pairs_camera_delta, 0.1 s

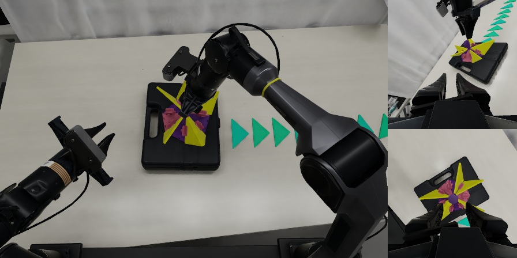R -3 -72 689, -28 29 91, 51 -76 40, 50. L -193 9 603, 39 -54 75, 55 79 28, 22. Camera 762, 4 -44 -90

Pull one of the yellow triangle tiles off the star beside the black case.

R: position x=-10 y=+6 z=+22 rotation rx=+0.6 ry=-1.0 rz=+0.4 grip=-1 | L: position x=+0 y=+0 z=+0 rotation rx=-0.1 ry=-0.1 rz=+0.0 grip=-1
